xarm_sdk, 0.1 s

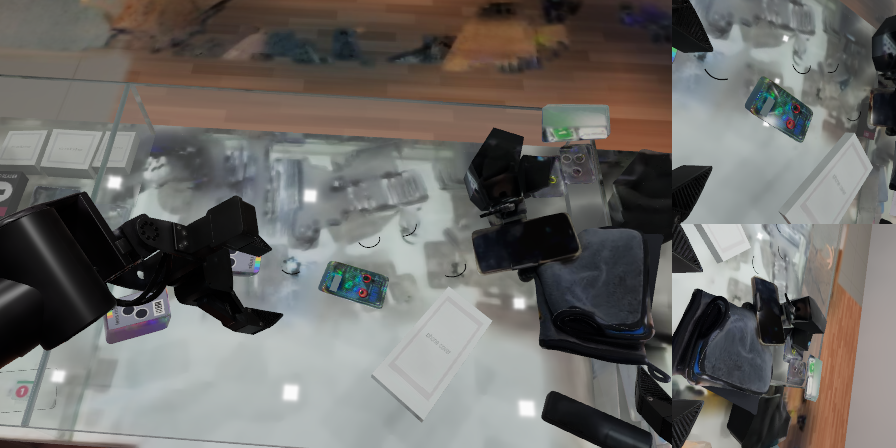R 372 -344 177, 79 18 -58, 25 -97 3, 103. L 476 135 67, 21 -56 -80, -96 -27 -6, 96. Camera 164 27 804, 49 3 -87, 7 -100 0
right.set_servo_cartesian([372.2, -344.5, 177.4, 176.7, -54.6, 17.1])
right.set_gripper_position(850)
left.set_servo_cartesian([476.3, 135.4, 66.6, -175.4, -36.8, -77.3])
left.set_gripper_position(788)

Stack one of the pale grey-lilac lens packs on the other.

left.set_servo_cartesian([519.0, 186.9, 67.8, -177.5, -29.2, -84.6])
left.set_gripper_position(771)
